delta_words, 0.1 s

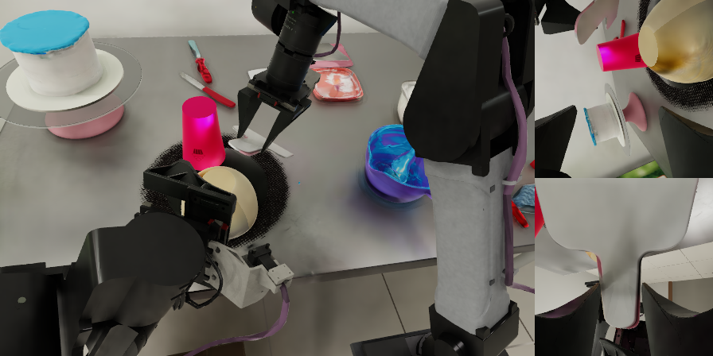R 8 359 359, -26 94 -22, 86 12 -49, 42. L -82 343 229, 29 37 88, -11 93 -36, 87. Camera 502, 6 79 61, 100 -8 0

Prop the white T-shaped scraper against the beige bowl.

R left 22 down 9 near 10 tipnear 8 cw 8 tipleft 1 close 21 L left 1 down 1 away 1 tipaway 0 open 1
